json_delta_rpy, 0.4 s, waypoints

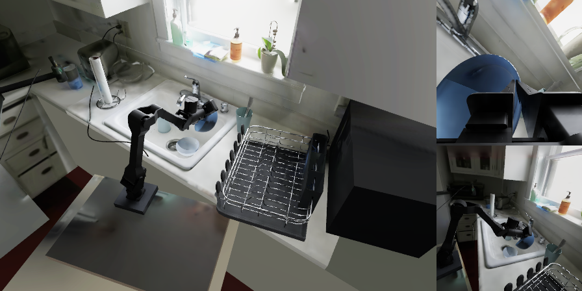R 515 -180 129, 92 -29 -27, -2 -72 70, 1. Camera -546 -543 1000, 67 20 -71, 29 -96 0

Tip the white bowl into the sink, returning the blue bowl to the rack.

{"arm": {"position": {"x": -73.2, "y": -42.4, "z": 137.1}, "rotation": {"roll": 19.2, "pitch": -13.4, "yaw": -13.0}, "grip": 0.00}}
